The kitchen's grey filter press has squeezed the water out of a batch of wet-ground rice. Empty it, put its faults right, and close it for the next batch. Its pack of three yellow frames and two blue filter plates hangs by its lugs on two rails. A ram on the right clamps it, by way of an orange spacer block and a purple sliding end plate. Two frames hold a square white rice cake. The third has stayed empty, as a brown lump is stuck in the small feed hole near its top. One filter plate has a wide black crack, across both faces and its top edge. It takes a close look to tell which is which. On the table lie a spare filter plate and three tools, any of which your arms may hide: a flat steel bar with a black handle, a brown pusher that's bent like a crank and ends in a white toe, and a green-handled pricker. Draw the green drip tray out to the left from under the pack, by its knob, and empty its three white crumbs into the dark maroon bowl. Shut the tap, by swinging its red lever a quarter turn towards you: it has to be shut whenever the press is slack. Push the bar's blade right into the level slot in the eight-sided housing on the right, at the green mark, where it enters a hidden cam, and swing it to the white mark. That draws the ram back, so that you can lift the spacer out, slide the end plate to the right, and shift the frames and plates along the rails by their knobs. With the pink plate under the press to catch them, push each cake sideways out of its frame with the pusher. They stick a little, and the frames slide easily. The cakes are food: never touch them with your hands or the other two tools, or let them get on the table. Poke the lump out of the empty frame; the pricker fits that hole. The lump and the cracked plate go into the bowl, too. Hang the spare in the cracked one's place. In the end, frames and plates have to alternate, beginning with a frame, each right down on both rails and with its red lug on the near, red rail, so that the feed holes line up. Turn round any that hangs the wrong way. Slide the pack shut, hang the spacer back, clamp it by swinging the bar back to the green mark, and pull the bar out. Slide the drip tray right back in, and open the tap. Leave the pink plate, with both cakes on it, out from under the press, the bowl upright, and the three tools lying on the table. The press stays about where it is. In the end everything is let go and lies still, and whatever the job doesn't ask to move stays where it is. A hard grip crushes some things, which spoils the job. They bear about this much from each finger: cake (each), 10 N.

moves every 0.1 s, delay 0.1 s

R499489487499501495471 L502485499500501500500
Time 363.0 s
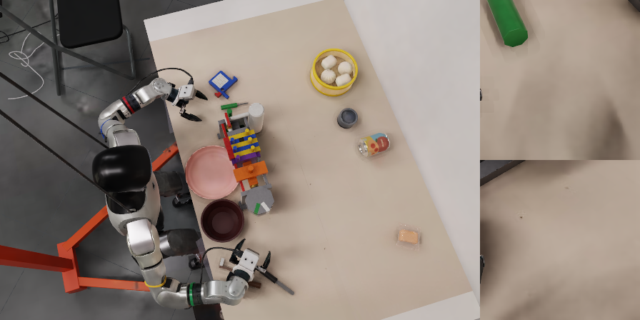C572 R512836287541548578589498455083e446813249 L466842407583551477478493403083e393813389

R498479474498503490471 L504469498500503500500
R489472456496502496479 L513452490498511498472
R480472448495501506493 L521445481495518497472
R475468442493501511500 L523440477495522495461
R472468443493502512500 L518442476494523496475
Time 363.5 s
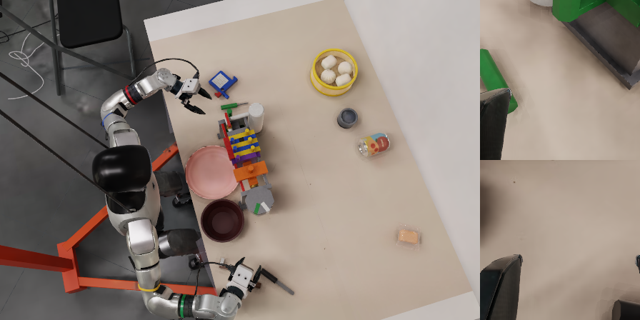C572 R506828268540556573588497453050e441805244 L473822402579549462459495409045e398805395

R478470455494501508500 L516443475497521495485
R483477466496501505500e493468492 L516445475498519495500
R492486482e495476495 L511458477499514496500
R497492492 L507469482499509498500
R502495499 L503486489499504500500
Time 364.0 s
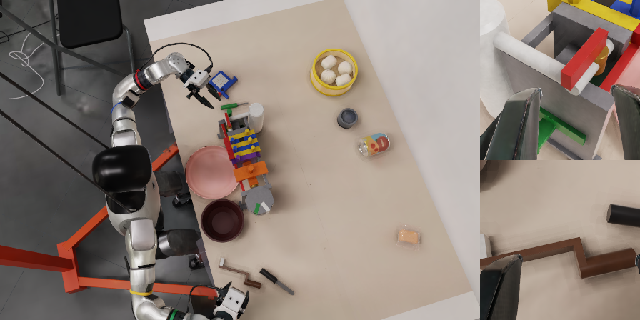C572 R498819255535564569589501453050e438793239 L480801393569543442436499423031e408796401

R501498498 L501493494
R501499498 L500498498
R501499498 L500497500
R501499498 L501497500
L501497500
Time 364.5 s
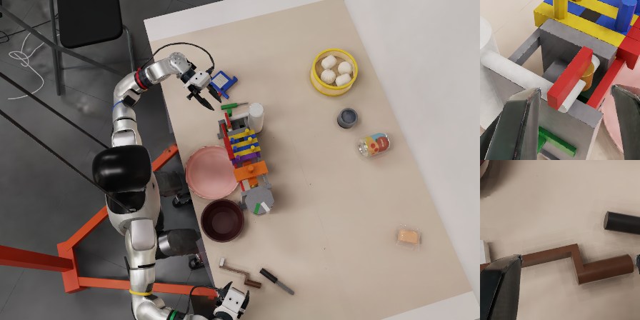C572 R499819255536563569588501453050e438793239 L480799391568543441435499424031e409794401

L501497500
L500498500
hold
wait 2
L506506497
L512512493
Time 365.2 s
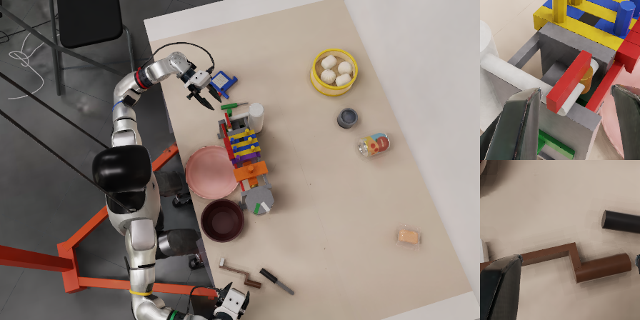C572 R499819255536563568588501453050e438793239 L480799391568543441435499424031e410795401

L517519488
L518524485501501500500
L515526486
L512526490
L507522494
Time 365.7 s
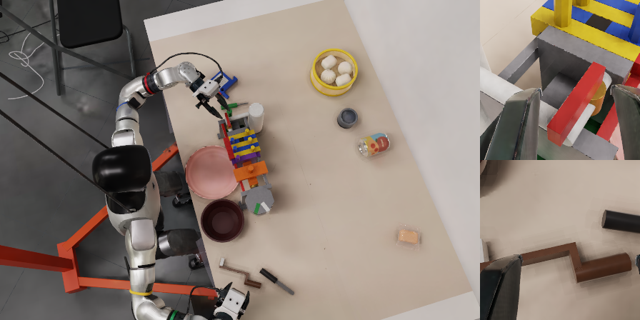C572 R499819255536564568588501453050e438793239 L487807386568542440434498425031e413799401

L504519496
L502512499
L500509499
L496504498501498500500
L492503497501496500500
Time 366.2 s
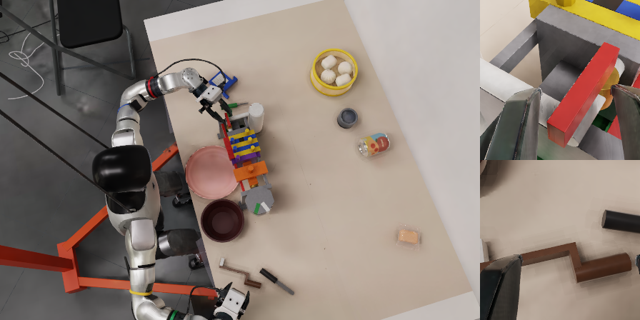C572 R499819255536564568588501453050e438793239 L488812385569543441435499424031e412802400

L488499494501493499500
L487497491500491499500
L487495488500489498500
L489495486500488498500
L491495484500486498500
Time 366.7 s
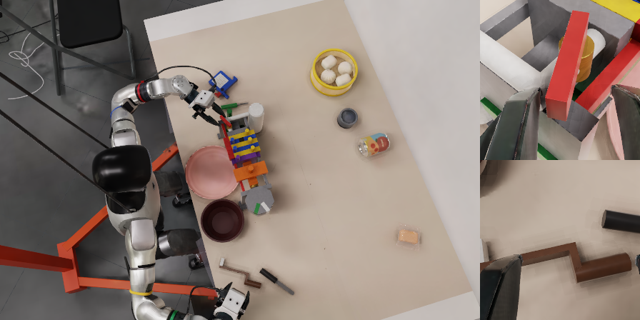C572 R499819255536564568588501453050e438793239 L483813383577544454449499414031e405804398

L493495483500486498500
L495496482500485499500
L496498480500485500500
L498499480500489500500
L499501480500493500500
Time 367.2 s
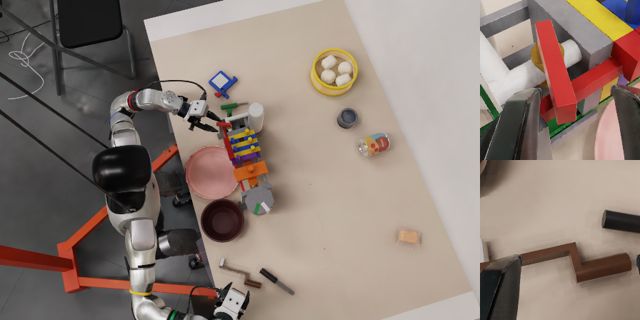C572 R499819255536564568588501453050e438793239 L481811377587543475472501404031e403809395

L499502486499497501500
L499503490
L499503490498503501500
L499503490498504501500
L499503490498504501500
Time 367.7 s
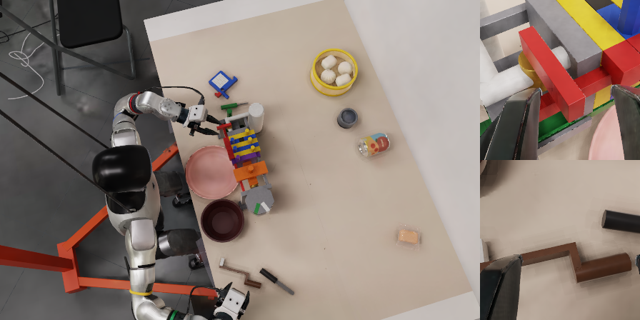C572 R499819255536564568588501453050e438793239 L482811376588543481478503403031e405810395

L499502490498504501500
L499502490498504501500
L498502490497504501500
L498502490497504500500
L498502490497504500500
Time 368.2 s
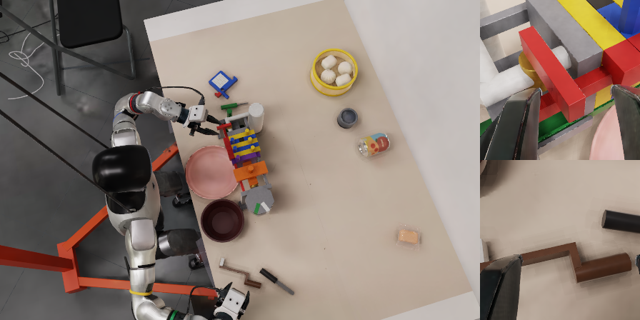C572 R499819255536564568588501453050e438793239 L482811376588543481478503403031e406810395

L499502490497504500500
L499502490498504501500
L498502490498504501500
L497501494498504501500
L496498498497504500500
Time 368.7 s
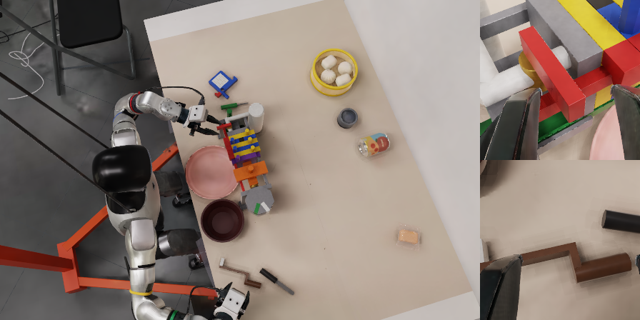C572 R499819255536564568588501453050e438793239 L481811376588544480477502403031e405809396

L493484502497503500500
L492471505
L496472528499494496500
L502479549497488493500
L506503564498478490500
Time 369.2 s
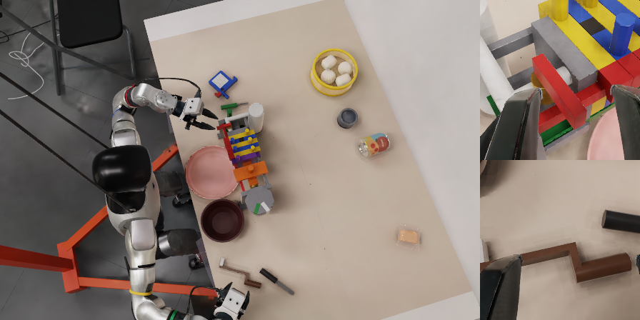C572 R499819255536564568588501453050e438793239 L480802382590539480478500402031e404808395

L506525567499472491500
L505547543500469492500
L505558519503469494500
L505549494504476496500
L506532485507483497500
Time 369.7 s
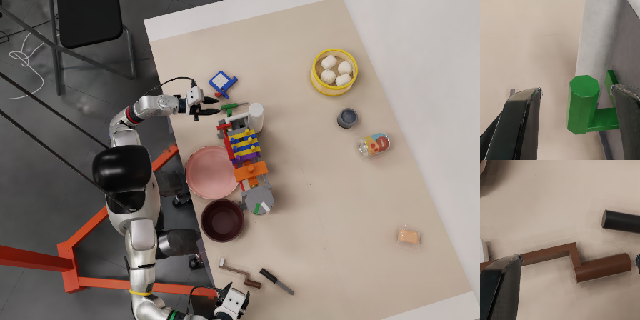C572 R499819255536564568588501453050e438793239 L482822398593529523525497403031e399822382

L505514485506493498500e496508485
L502505490503498499500e496501495
L501499494
L500501495
L500501494
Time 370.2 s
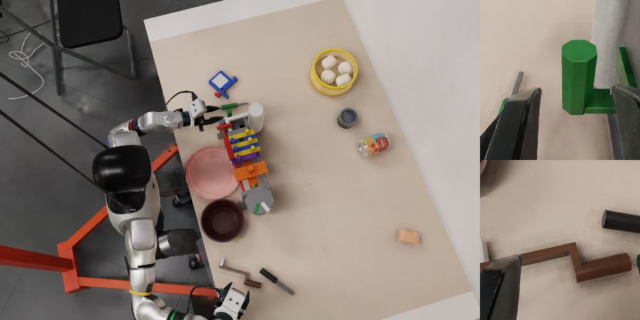C572 R499819255536564568588501453050e438793239 L483824397592528529530501405031e398826377

L500501494
L500500495
L500499498
hold
hold
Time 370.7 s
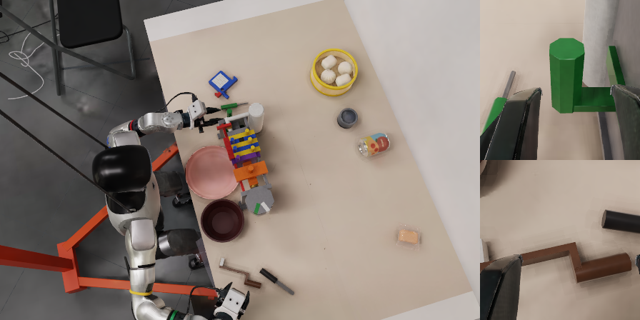C572 R499819255536564568588501453050e438793239 L483825395592528527529500404031e399826377

hold
L507504503
L515507506
L522512510
L525514510
L522513508
L519509507
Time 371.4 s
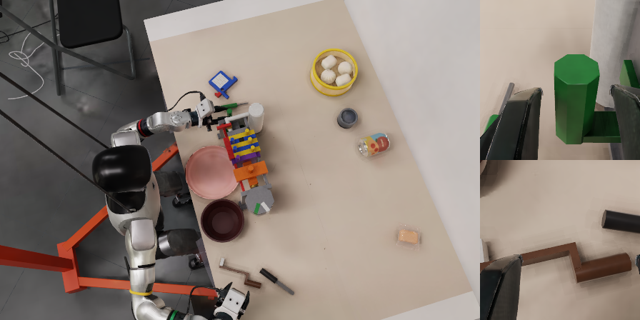C572 R499819255536564568588501453050e438793239 L491828399592527528529500404030e404827378

L511505504
L505502503
L501500501501500500470
L501498501501500499470
L502498498500502499483
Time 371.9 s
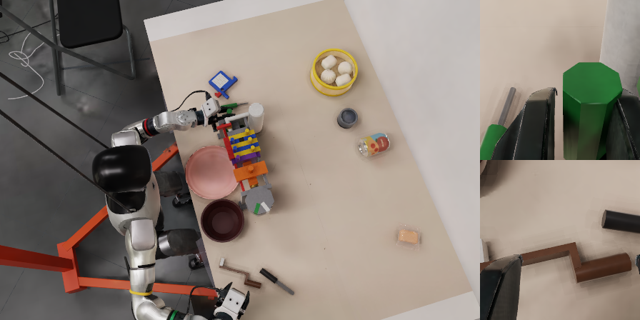C572 R499819255536564568588501453050e438793239 L493830400591528529530501405018e407827379

L502498498500502499483
L502499498500501500483
L501499498
L501499498
L501499498
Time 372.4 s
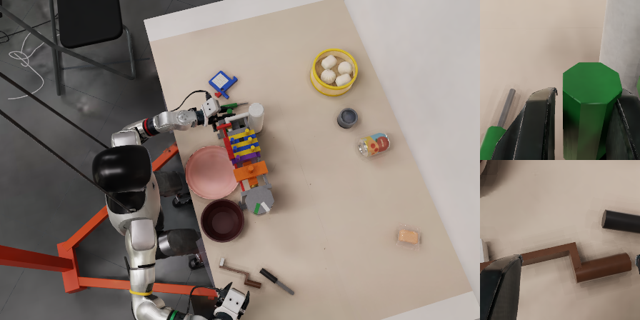C572 R499819255536564568588501453050e438793239 L493830400592528529530501405018e408827379

L501499498
L501499499
hold
hold
L499499505
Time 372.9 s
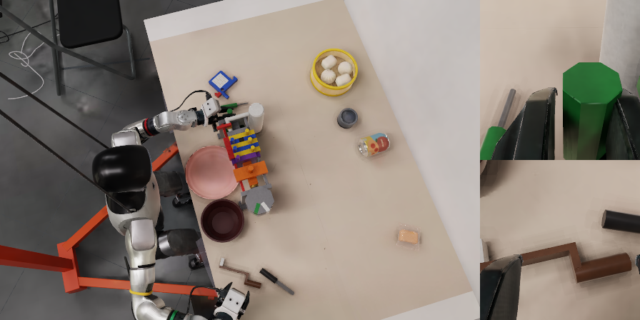C572 R499819255536564568588501453050e438793239 L493830400591528529530501405018e408827379

L497499510
L494499520
L490500529
L487501539500496500490
L484500548501494500490
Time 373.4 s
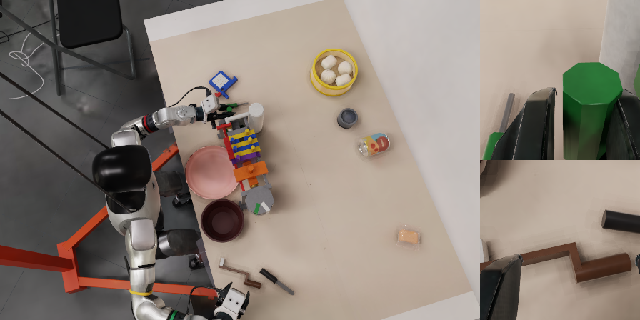C572 R499819255536564568588501453050e438793239 L492830406593528525526501403018e407825382

L485500546500495500490
L484500547500495500490
L484501547500495500490
L483501547500495500490
L483500545500495500490
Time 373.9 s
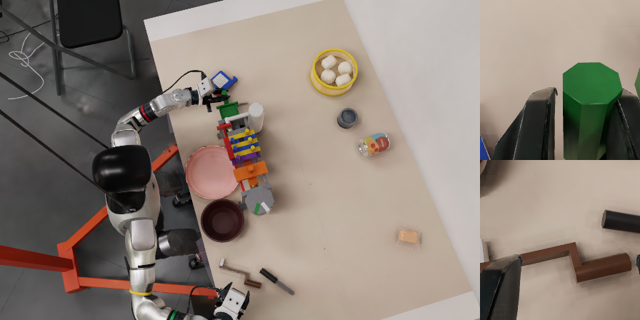C572 R499819255536564568588501453050e438793239 L488830421593528525526500403018e406821386

L484500543501495500490
L485499540501496500490
L486500537501496500490
L488499527501496500490
L491499518501495500490
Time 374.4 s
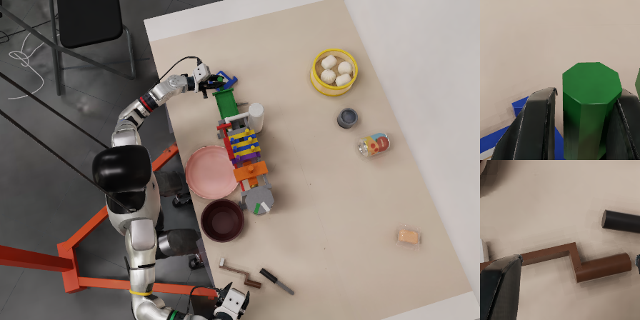C572 R499819255536564568588501453050e438793239 L484831433593528525526499403018e407818390

L493498512502495500490
L494498511502496500490
L494498510502496500490
L494499510501496500490
L495499509501496501490
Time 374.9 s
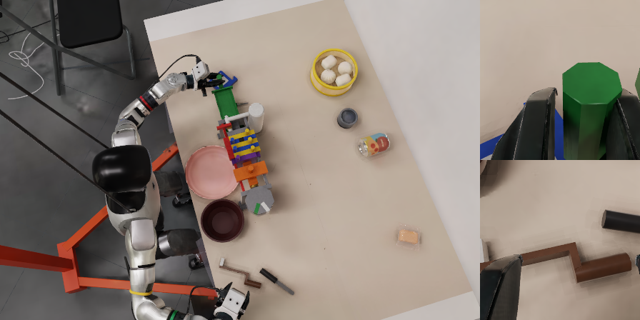C572 R499819255536564568588501453050e438793239 L484831434593527526527499404018e407818390

L496500506
L497500504
L498500503
L499500502
hold
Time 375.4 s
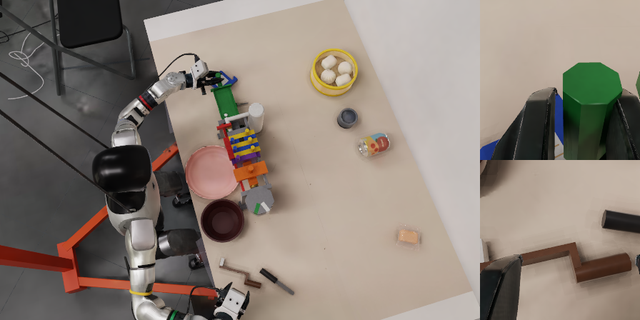C572 R499819255536564568588501453050e438793239 L483830435592528528529500404018e407818390

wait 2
L497500509
L494500518
L490499527
L488498530501502500490
L477483522501507503490
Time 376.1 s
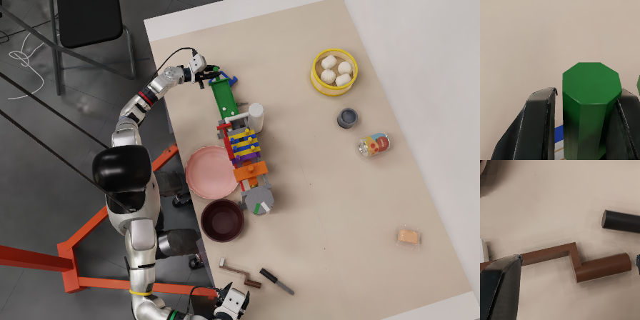C572 R499819255536564568588501453050e438793239 L479830444591529530531501405018e408813393

L465470513501512507490
L465456496499517507490
L471446486496520503490
L490450466491521498490
L505452453488521494490
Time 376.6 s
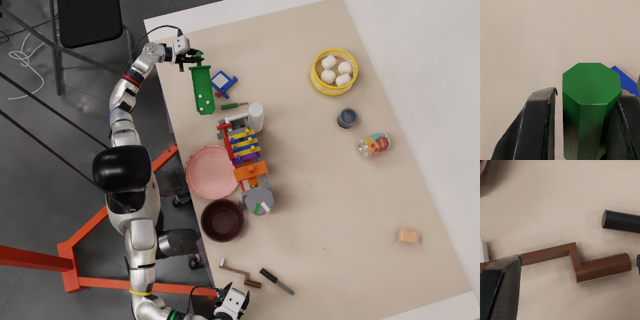C572 R499819255536564568588501453050e438793239 L465814446591539512511504401018e403801398

L521461442486520491490
L529464440487518490490
L533470439488516490490
L535473440488514491490
L536476441488513493490
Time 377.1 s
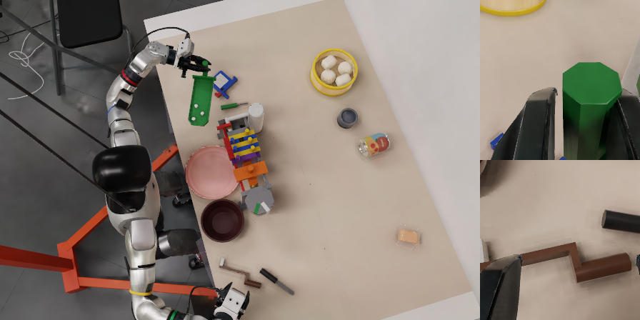C572 R499819255536564568588501453050e438793239 L477799423595527485488489401018e404799399

L536479440487514495490
L536481442488514496490
L536482442489513498490
L535483442490514500490
L535483442492514501490
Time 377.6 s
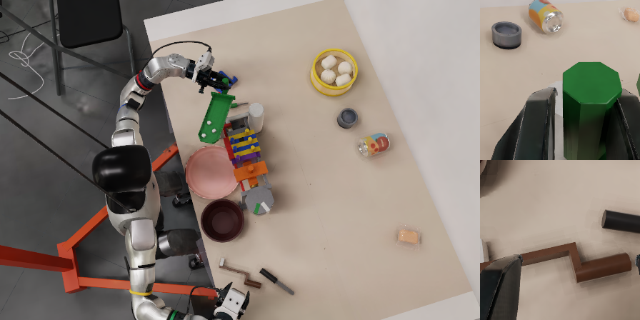C572 R499819255536564568588501453050e438793239 L494788400593517468471478407018e416799400

L535485442495515503490
L535489442497516504490
L534496442501517503490
L534503441505518502490
L534513442511518499490
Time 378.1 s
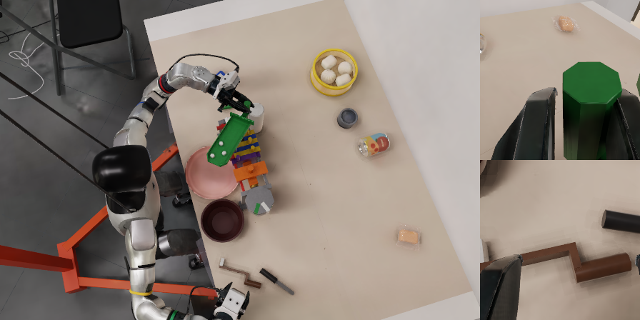C572 R499819255536564568588501453050e438793239 L510781375583519447451478415018e434795398

L534517442514518496490
L533520444516518491490
L533521443517518489490
L532522444518518487490
L532522446519517485490
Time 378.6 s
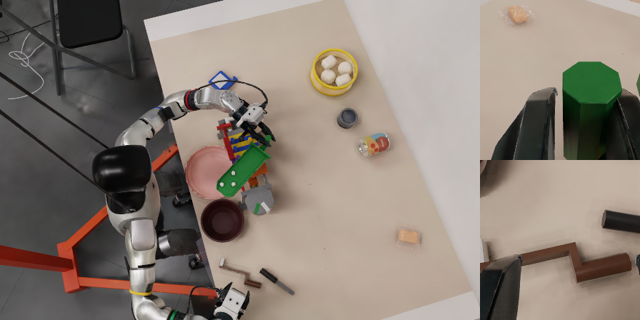C572 R499819255536564568588501453050e438793239 L525791351570524433431501428018e450795389

L525519457516514488490
L518514467513511490490
L508503480508507493490
L502497486504505496490
L499493491501504497490
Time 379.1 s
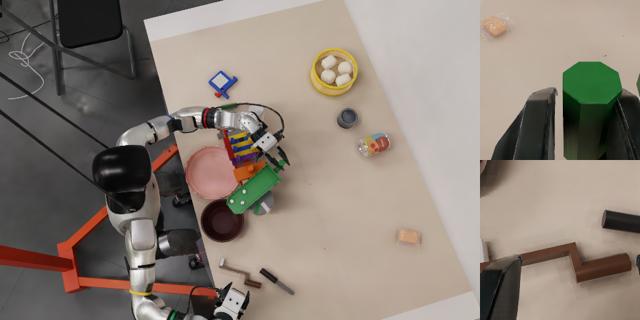C572 R499819255536564568588501453050e438793239 L533799340565528430424520438018e458795379

L498492491500504498490
L498491490500505498490
L497491489500505498490
L498493493500503498490
L499496495
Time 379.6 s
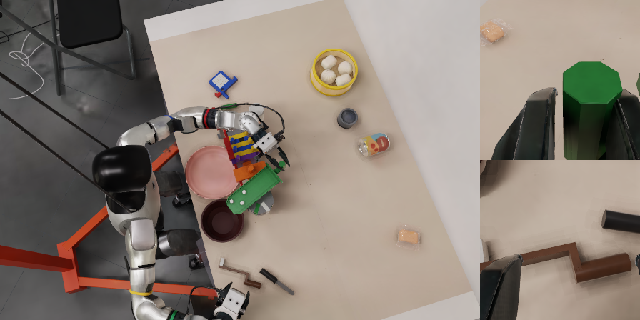C572 R499819255536564568588501453050e438793239 L533797339564527428423521440018e459795379

L499497497
L500498498
hold
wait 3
L497497498503500497490
L494493496506500493490
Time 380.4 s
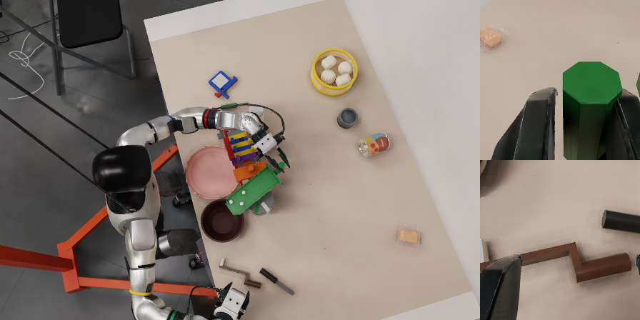C572 R499819255536564568588501453050e438793239 L532795338564526427423525441018e458795379

L489490493510500488490
L487490491511500487490
L483489488511500486490
L480488484511500486490
L478491483511499486490
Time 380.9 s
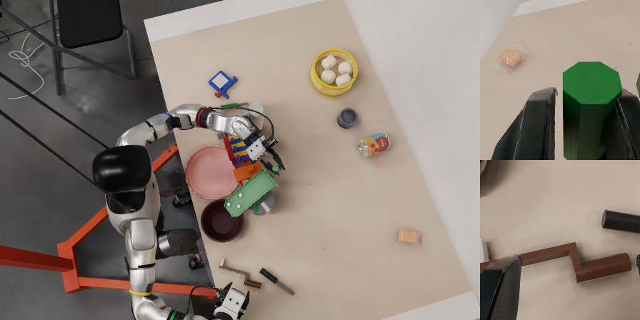C572 R499819255536564568588501453050e438793239 L526791333568525431429546447018e456795383

L477493483511499487490
L476498484511499487490
L476500484510499487490
L477502484510499486490
L479502486510498486490
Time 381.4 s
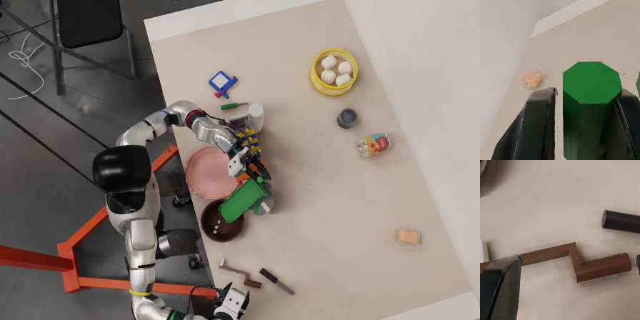C572 R499819255536564568588501453050e438793239 L515788324571521433440568457018e453796385

L481503488511498486490
L482503489511497486490
L484503490511497485490
L485501491511498484490
L489501494509498487490
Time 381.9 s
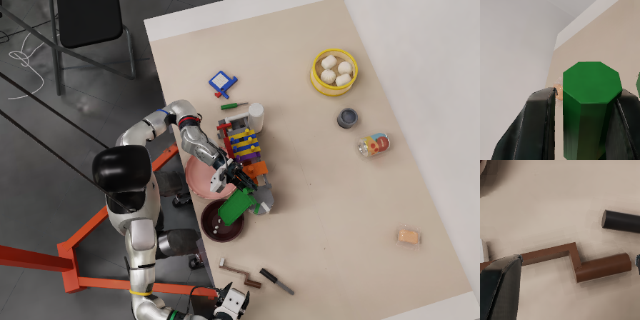C572 R499819255536564568588501453050e438793239 L506789317575516436457585471018e453796385

L493500497507498490490
L498500501503497495490
L501500502501497497490
L503500504
L503499504
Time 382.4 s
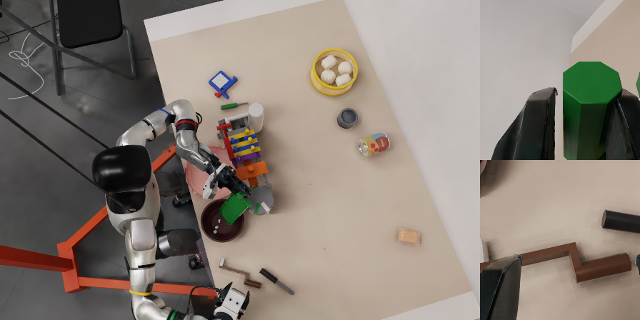C572 R499819255536564568588501453050e438793239 L503790316577514437464590476018e454795385

L503499504
L504499504
L504499504
L503500503
L501500502
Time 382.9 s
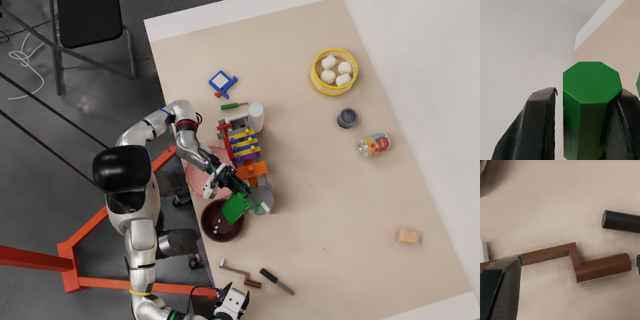C572 R499819255536564568588501453050e438793239 L504790316578513438465590475018e454795385

hold
hold
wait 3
L512499508494500508490
L523498517488500516490
L534499526482501525490
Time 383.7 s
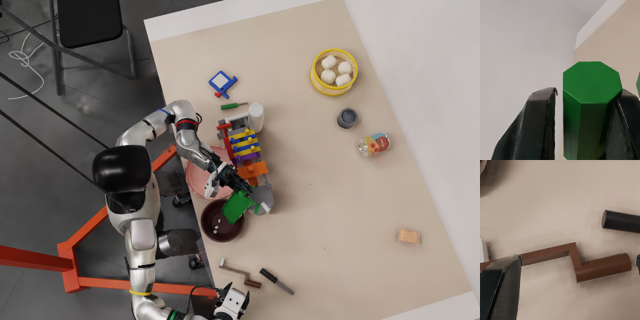C572 R499819255536564568588501453050e438793239 L508789319578515439459586470018e454796385

L538497529479502528490
L540497531477502528490
L541500531476501528490
L530498530477501526490
L520495533479500525490
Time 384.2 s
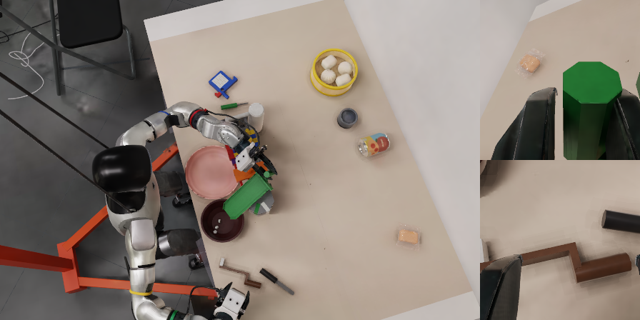C572 R499819255536564568588501453050e438793239 L525791334570526434431550447018e453795386

L492482537481498522490
L471470541483496521490
L457469545482494516490
L455476546481493513490
L456488548481491508490
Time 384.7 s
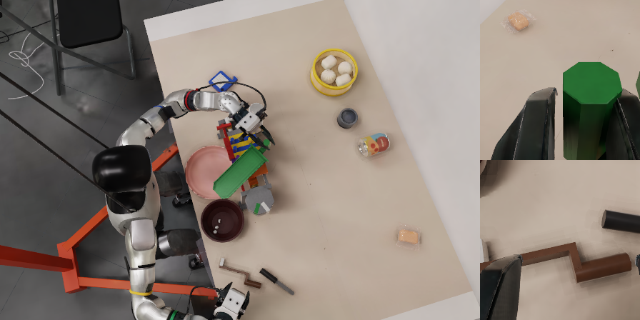C572 R499819255536564568588501453050e438793239 L517784357571530436431514429018e445792392

L459493550483489504490
L461498552486487501490
L462495552489487498490
L463497554492487498490
L464496555494487498490
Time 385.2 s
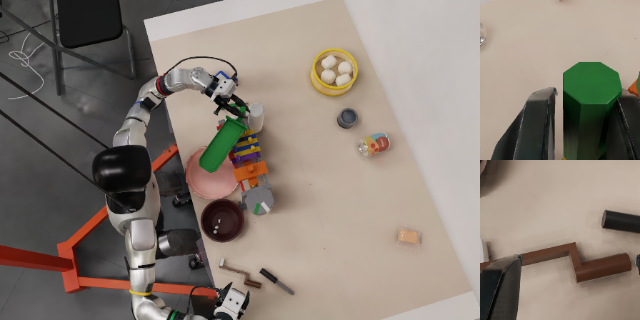C572 R499819255536564568588501453050e438793239 L501788384584525452451495413018e424796401

L464499556497488499490
L464500559499487499490
L465503561503486501490
L465505562504486502490
L466508562506485504490
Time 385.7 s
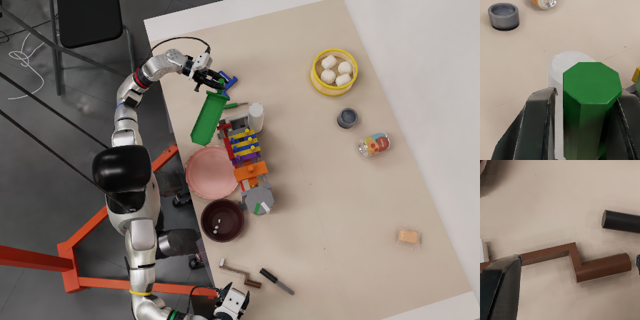C572 R499819255536564568588501453050e438793239 L483794414592530474475492404018e409796401

L466512562507485505490
L467517561509485506490
L469520562510484506490
L475530559510482505490
L480539557510481505490
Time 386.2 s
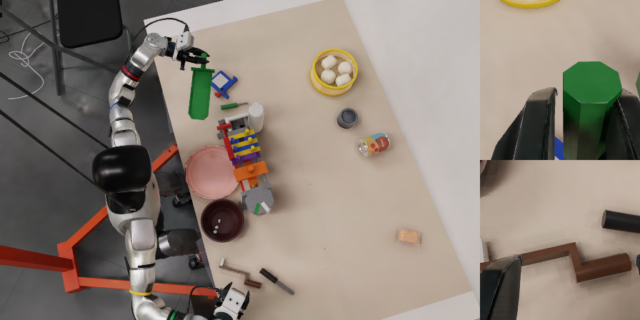C572 R499819255536564568588501453050e438793239 L470802439593538500499502400018e405797400

L499551537507481500490
L514561522503481496490
L528560499498485492490
L536541489499489489490
L526527483498495493490
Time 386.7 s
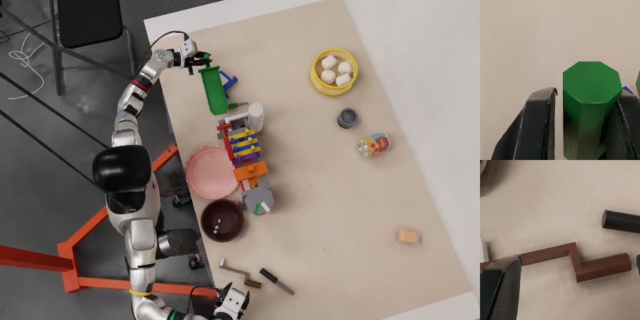C572 R499819255536564568588501453050e438793239 L476827448591531527528501404018e409809396

L517507484502499496490
L508497489503501499490
L505498491
L503498495
L503499495
